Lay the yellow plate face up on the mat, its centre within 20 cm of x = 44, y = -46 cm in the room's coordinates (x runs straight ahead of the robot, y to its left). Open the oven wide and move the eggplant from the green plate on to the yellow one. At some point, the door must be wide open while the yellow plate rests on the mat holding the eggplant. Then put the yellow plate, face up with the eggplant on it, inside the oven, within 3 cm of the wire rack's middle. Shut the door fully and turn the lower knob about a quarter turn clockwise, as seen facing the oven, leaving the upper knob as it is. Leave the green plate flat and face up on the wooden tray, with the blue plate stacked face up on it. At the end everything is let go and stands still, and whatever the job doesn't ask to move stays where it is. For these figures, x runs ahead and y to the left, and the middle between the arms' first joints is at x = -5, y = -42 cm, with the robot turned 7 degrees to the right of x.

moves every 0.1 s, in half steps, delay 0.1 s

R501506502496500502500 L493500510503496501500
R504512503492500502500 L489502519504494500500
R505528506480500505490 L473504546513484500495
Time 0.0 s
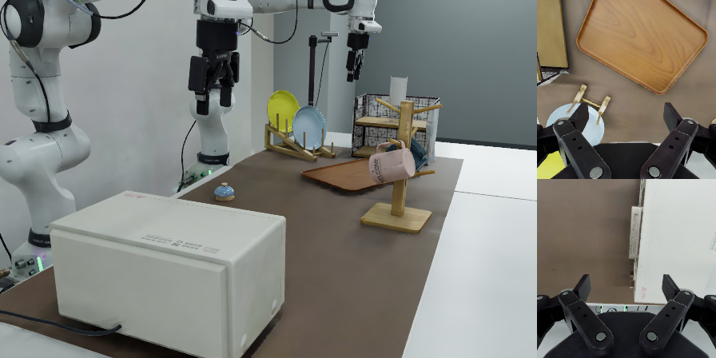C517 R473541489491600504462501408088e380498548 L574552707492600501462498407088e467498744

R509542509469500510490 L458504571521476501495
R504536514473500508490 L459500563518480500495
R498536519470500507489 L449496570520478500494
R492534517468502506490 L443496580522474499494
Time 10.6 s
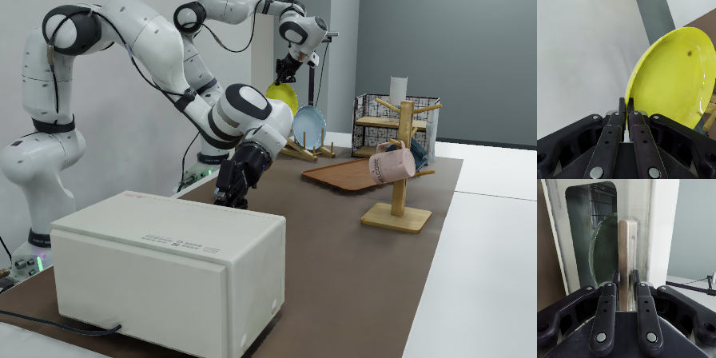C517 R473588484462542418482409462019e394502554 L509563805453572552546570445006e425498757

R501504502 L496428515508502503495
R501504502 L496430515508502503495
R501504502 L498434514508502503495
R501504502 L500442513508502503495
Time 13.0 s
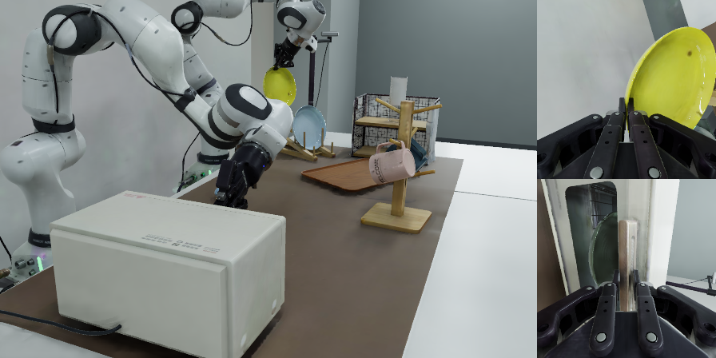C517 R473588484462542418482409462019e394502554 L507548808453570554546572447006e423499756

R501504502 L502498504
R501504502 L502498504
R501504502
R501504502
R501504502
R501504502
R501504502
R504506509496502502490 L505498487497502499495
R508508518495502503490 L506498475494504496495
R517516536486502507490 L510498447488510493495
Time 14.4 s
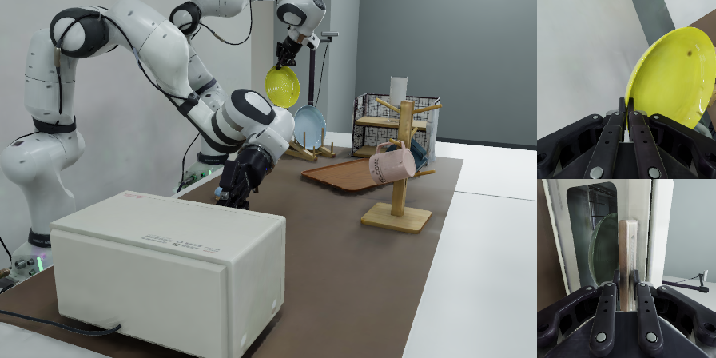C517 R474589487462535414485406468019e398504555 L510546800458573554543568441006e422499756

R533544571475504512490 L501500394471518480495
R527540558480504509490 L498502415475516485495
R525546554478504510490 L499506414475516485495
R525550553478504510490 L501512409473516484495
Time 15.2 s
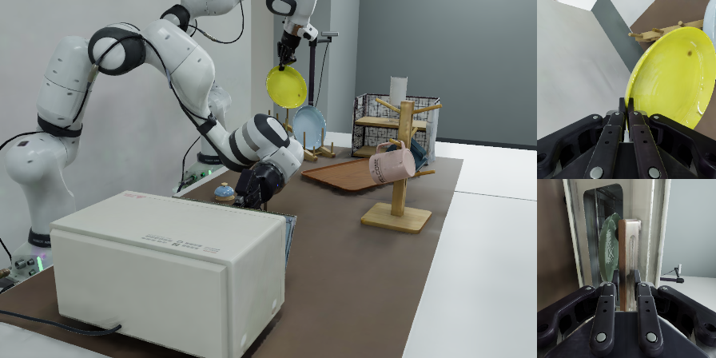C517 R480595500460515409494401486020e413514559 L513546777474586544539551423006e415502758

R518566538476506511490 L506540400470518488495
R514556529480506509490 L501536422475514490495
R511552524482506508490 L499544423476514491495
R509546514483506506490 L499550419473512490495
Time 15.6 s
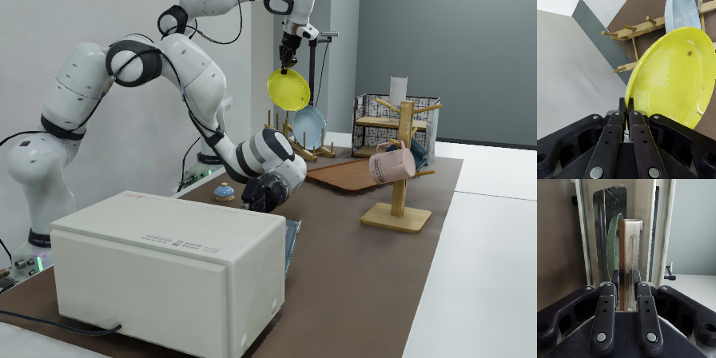C517 R482601505460506408498400494020e420520562 L515549766480590538534542416006e414502760

R507540510483506506490 L499558408469514490495
R504534505485506505490 L495548423474512492495
R503530501488506503514 L494550421474512492495
R502526499492506502505 L495552414472512491495
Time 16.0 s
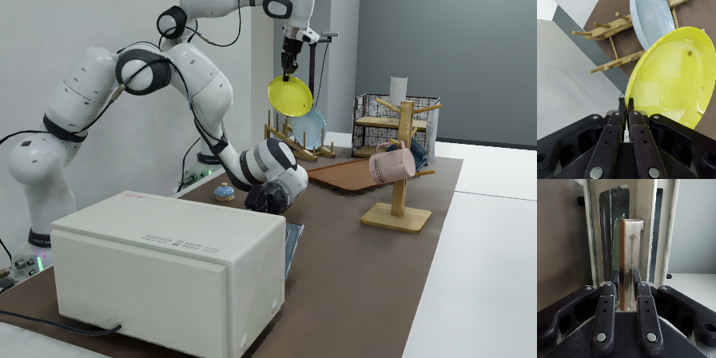C517 R484605508460502408500400498020e424525563 L517555755483594530528533410006e414502761

R502524499494506501505 L497556404470514492495
R499516498494506501500 L492546422474512492495
R501518502499508498500 L491546420472512493495
R502524504505508496500 L493548415471512494495
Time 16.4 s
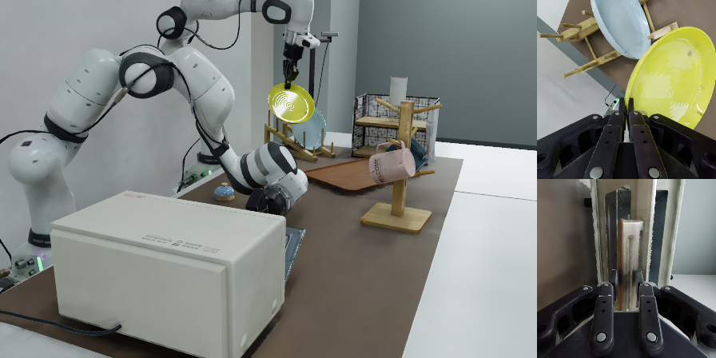C517 R484607509461502408500400497025e425526564 L518561745486596523523526406006e414503762

R503532507510508493500 L494552403468514493495
R503526505506508495500 L492542422473510495495
R503526505510508493500 L491542420471510496495
R503528507514508491500 L492544413469512495495
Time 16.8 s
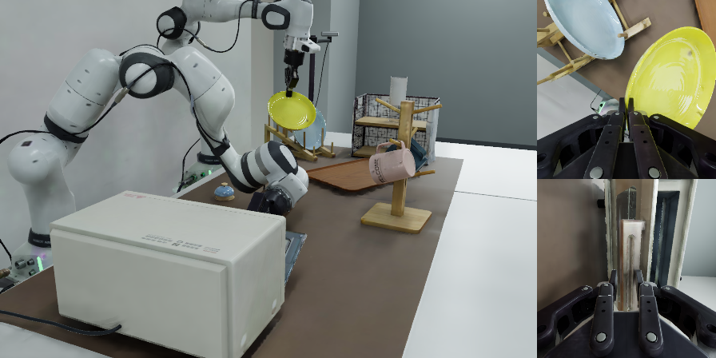C517 R485612511461509408497400491025e425526564 L519567735488598515516516403006e415503764

R504530509517508490500 L494550403467512496495
R502516504512508492500 L494542421471508496495
R501510502513508494500 L493542419472508498495
R502508504516508492500 L497544413471510498495
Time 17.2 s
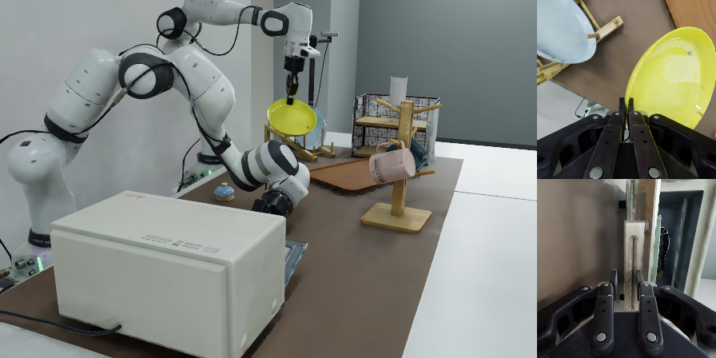C517 R487618513462521410492402481025e425526562 L520573725490599506509507401006e415503765

R501510506520508491500 L498548402468512497495
R500500504514506493500 L498540419473508499495
R496496506514506493500 L499542417472508502495
R494496507514504493500 L500544411470510501495
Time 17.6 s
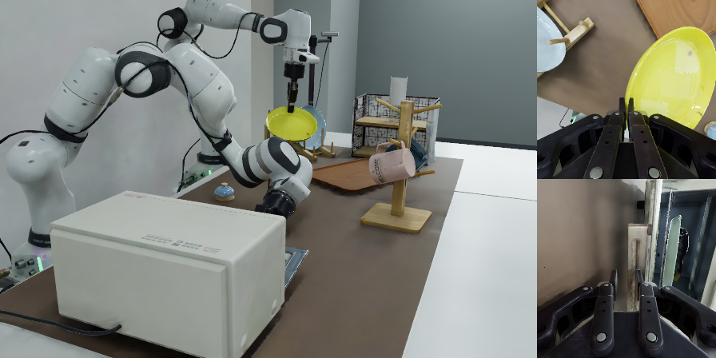C517 R488623514462533414486406470025e424525560 L520579715492600497502497400006e417502766

R493500510517504494500 L504550401468512502495
R489492505512502497500 L502540420472508502495
R487486506508502498500 L502542420473506504495
R488482508504502500500 L502542415470508503495
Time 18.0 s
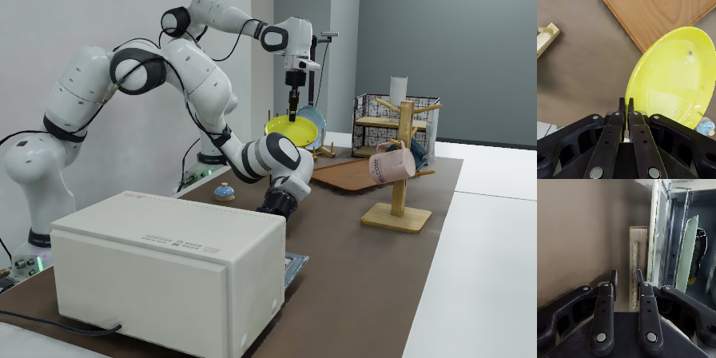C517 R490626516464544418481410460025e422523558 L521586703492599488494487401006e422500766

R490480511504502503500 L503546403468508502495
R489480510 L501538422473506504495
R490472511502502504500 L500538420473506504495
R492466515504502503500 L503538417470506503495
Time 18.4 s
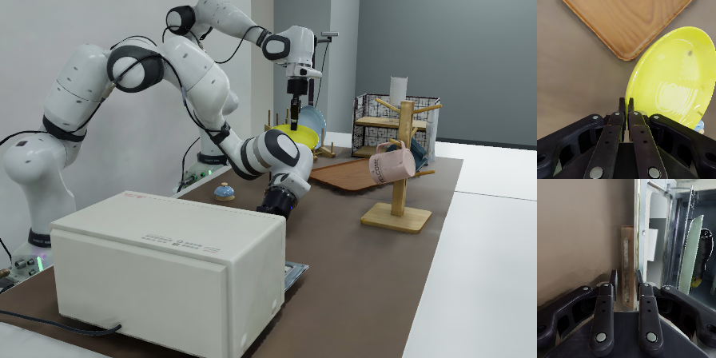C517 R490626517464547419479412458025e421521558 L522591693491597479487478403006e427499765

R493458519504502503500 L505544407468508502495
R492462515 L503536426475504503495
R487448506510502502500 L502540424476504505495
R484436499516502501500 L502540420475504503495
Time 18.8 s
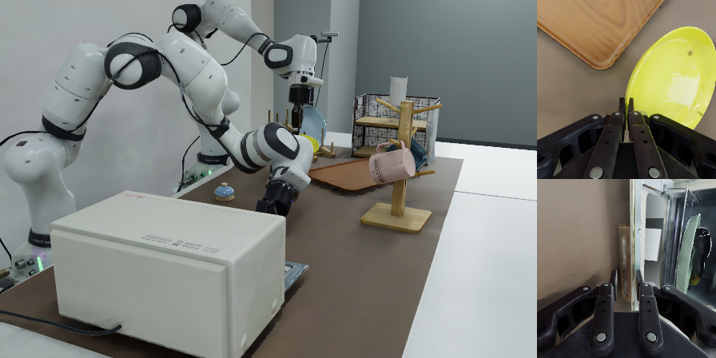C517 R491623520465550421477414455025e418519558 L523597683490595470480469407006e433497763

R481424493522500499500 L504544410473506504495
R481432491515500499500 L503536430478502504495
R472430482519500498506 L501540431480500505495
R465434477521500497506 L501542427482500504495
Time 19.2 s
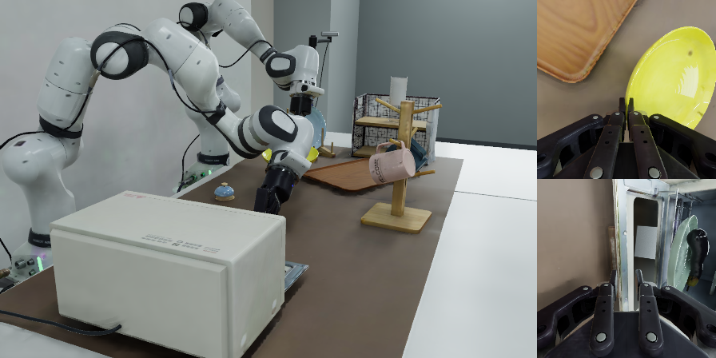C517 R492614519468561427472420446025e411512556 L523605671487592462474460412006e442496758

R461430468524498495506 L499544414481500502495
R462442471517498499500 L501534431486498502495
R456448463517498499500 L499540432490494502495
R451458457519498498500 L498544430491492504495
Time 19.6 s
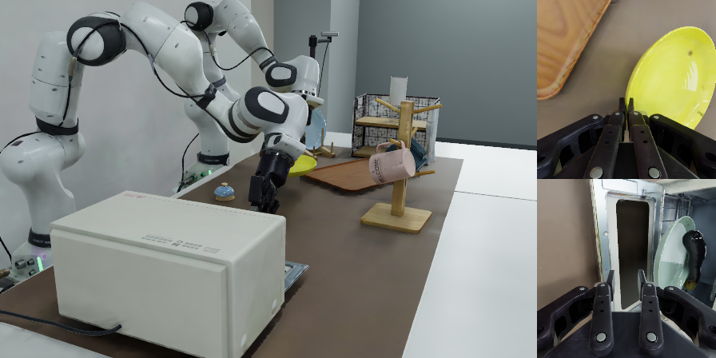C517 R489607514472571435468429437031e401506554 L521611662486590458470456415006e448495752

R450462450520498500500 L494546426491492504495
R453466456516498501500 L494540436493492503495
R459472464510500502500 L496538440495492503495
R465480477508500503500 L498530448496490502495
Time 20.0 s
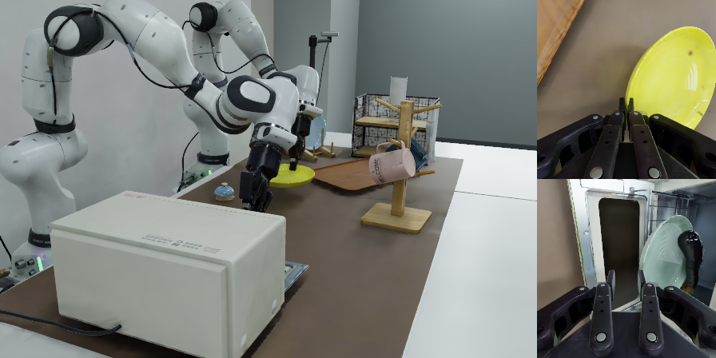C517 R486603508475577441465436431031e394502553 L519617654485589456470454416006e453496746

R468486484507498506500 L499526452496490502495
R472488487505498506500 L498520459496490502495
R474486488503498507500 L500516462495490503495
R475486490503498507500 L501512469494490501495
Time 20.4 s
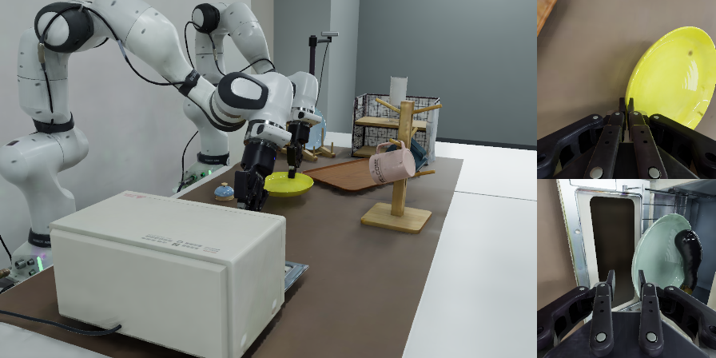C517 R484602505477580444464439429031e390501553 L518622649484589457470454416006e456497741

R477488493502498508500 L502510472494490501495
R480488494502498508500 L502510475496490500495
R480490496502498508500 L502510475496490502495
R481490498502498508500 L502510475496490502495
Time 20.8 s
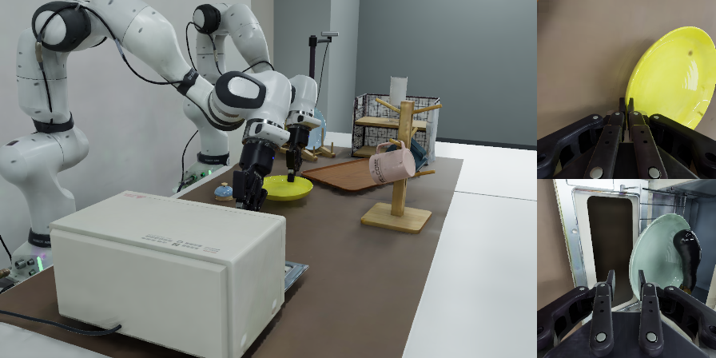C517 R484601504477580445464440428031e389500553 L517624646484589457470454417006e458497738

R481490498500500509500 L502508477496488502495
R480490496500500509500 L505504482496488500495
R480490496500500509500 L507500486494488501495
R480490496500500509500 L506498489494490501495
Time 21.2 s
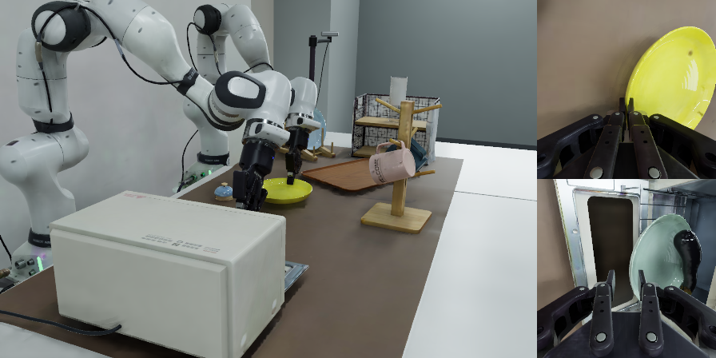C517 R484601504477580445464441428031e389500553 L517625645485589457470454416006e459498737

R481490498500500509500 L506496489496490502495
R481490498500500509500 L507496490496490502495
R481490498500500509500 L505496491496490502495
R481490498500500509500 L505498491496490502495
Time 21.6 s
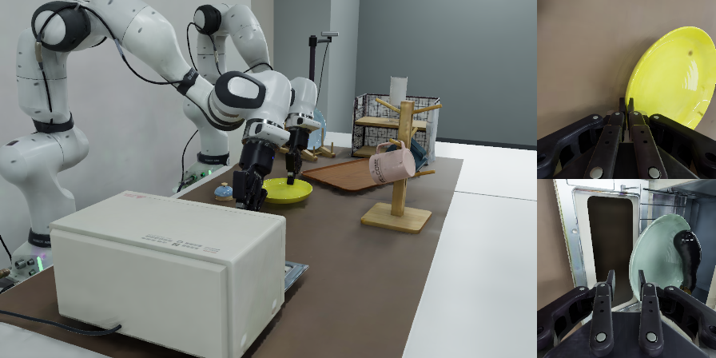C517 R484601504477580445464441428031e389500553 L517625644485589456470454417006e459498736

R481490498500500509500 L505498491496490502495
R481490498500500509500 L505498491496490502495
R481490498500500509500 L505498491496490502495
R482490500500500509500 L505498491496490502495
R482490500499500507500 L504498494496490502495
R482490500499500507500 L503500496498494501495
R482490500499500507500
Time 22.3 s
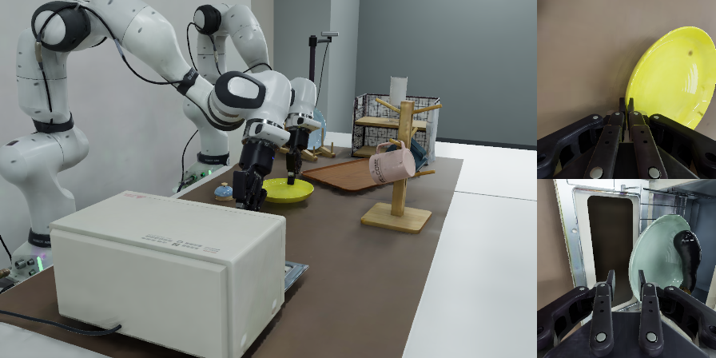C517 R484601504477580445465441428031e389500553 L517625643486588455472452417006e459498736

R482490500499500507500
R482490500499500507500
R484492499499500507500
R489494501
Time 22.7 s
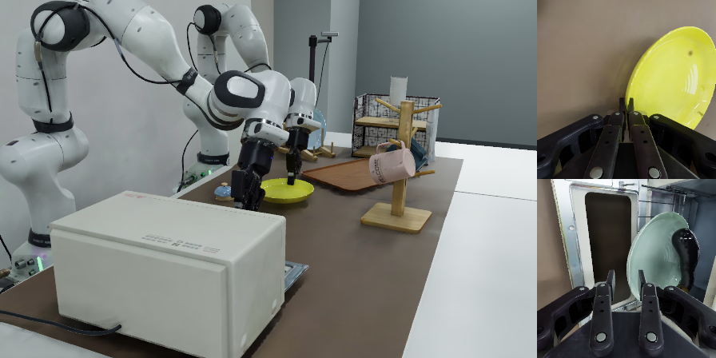C517 R482601504476580445466440428031e389500553 L517625643486588454473452416006e459498736

R496496502
hold
hold
hold
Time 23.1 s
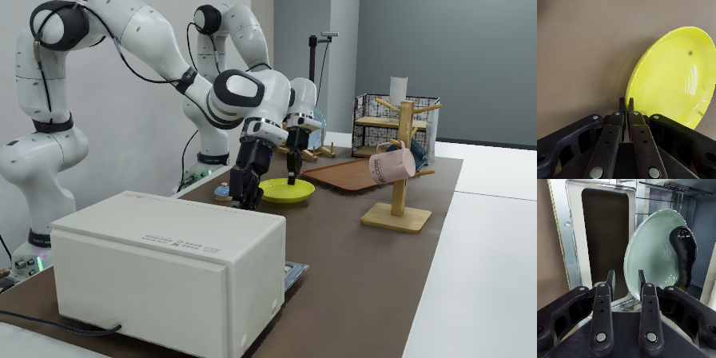C517 R481600504475579445467439428031e388500553 L518625643486588454473452416006e459498736

R496508497 L500504500
R494516492 L500506500
R487534482 L498516501
R482550471 L499526503498500501495
R486556465 L499530503
R489556463 L500532504
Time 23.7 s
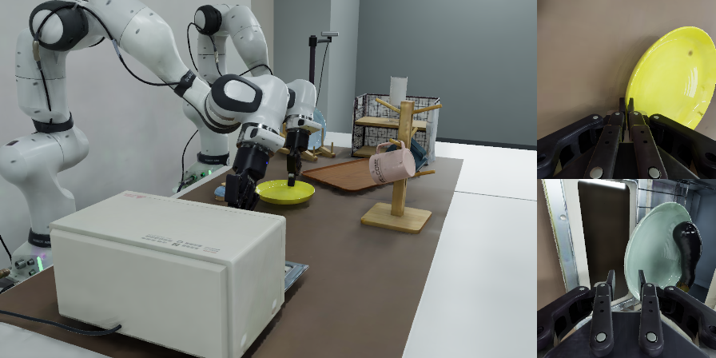C517 R478604502473579446467439428031e388500553 L518627643486587453475451416006e459498735

R498544468 L500524504
R507534472 L499516503
R513522476494498496500 L500506500499502498514
R517516481494498496500 L500498500
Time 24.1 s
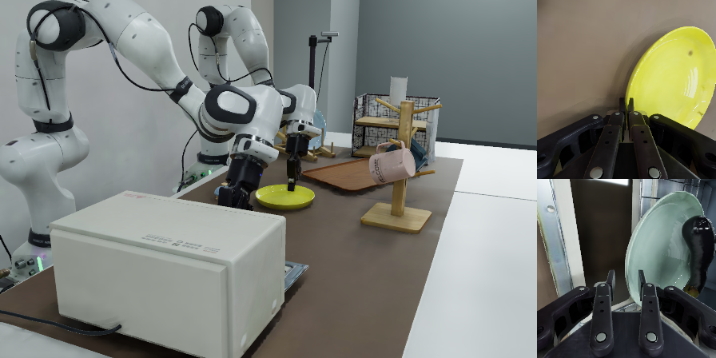C517 R475609500473581448467441427031e388500552 L518631644486587454476451416006e461499733

R517514481494498496486 L500496500497504499514
R517514481494498496486 L498496501
R517514481494498496479 L499492507
R517514481494498496492 L499486512
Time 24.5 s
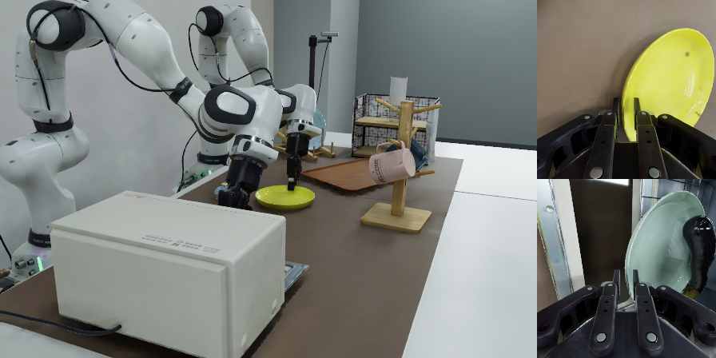C517 R475609500473581448466441427017e388500552 L518630643486587453476451416019e461499733

R518514483492498497490 L503470521
R518514483492498497500 L505452531
R516514486495498498495 L512432545
R514512487 L517416560
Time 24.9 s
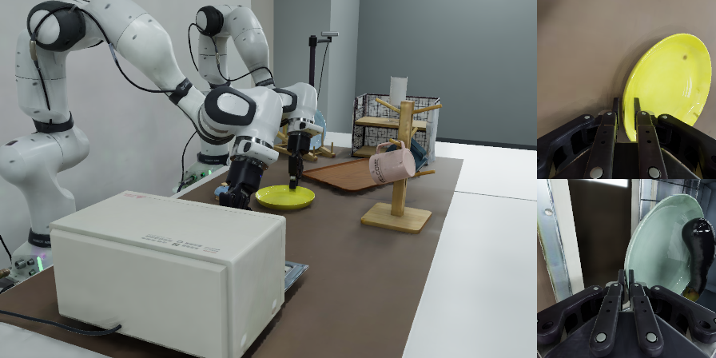C517 R475610499473580447467440427007e388500552 L520628644487587452475451417019e460498734

R514510487 L511424561
R515510489 L514428568
R513510490 L514432573
R513510490 L519434579
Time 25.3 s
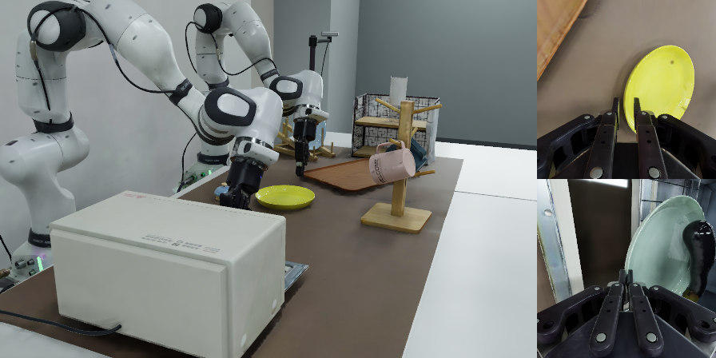C517 R475610499473580447467440427005e389500552 L525617649487586451474449418019e457497742

R513510490 L512448567
R513510490495500498490 L516446568
R513510490 L519442568505500502500
R513510490 L526436574507500501500
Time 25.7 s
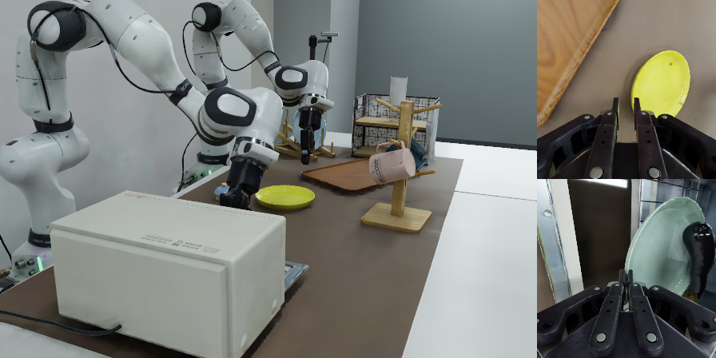C517 R476610498474580446467440427004e389500552 L531609658487586451474449418019e454496748

R511506490 L521446563507500501500
R511504490 L523448569509502500507
R511504490 L526452574512502501507
R511504490 L532450582515502499507
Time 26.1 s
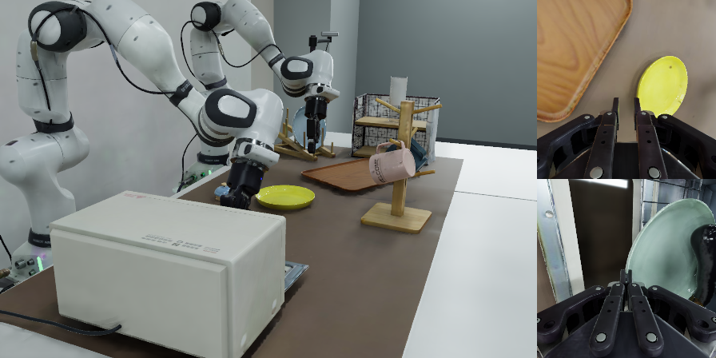C517 R476611499474580446467440427003e389500552 L536602666487587452473450417025e451495752

R511504490 L524460570513502500500
R509500491 L526462574517502499506
R508496494 L527468582521502497506
R510494498 L534466592523502498506
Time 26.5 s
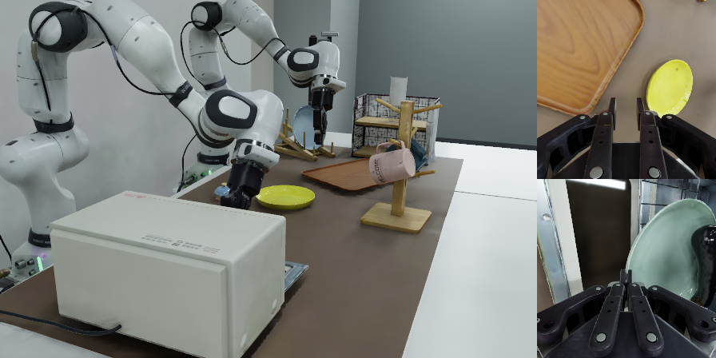C517 R476611498474579445466439428003e389500552 L542597673488589456472454416029e451495754

R508494498 L526472578521502497500
R509488500 L527470582521502497507
R511482504 L529472586523502498507
R511476506 L535470594527502496507
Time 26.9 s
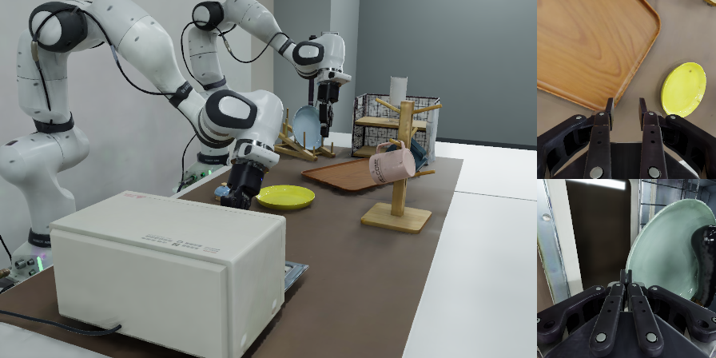C517 R476611498474579445466439428003e389500552 L548593682490592462469461413035e451495754

R512474507 L529474581523500498500
R516474519 L532474582523500498507
R517474532 L536476587525500497507
R518474542 L542476595527502496506
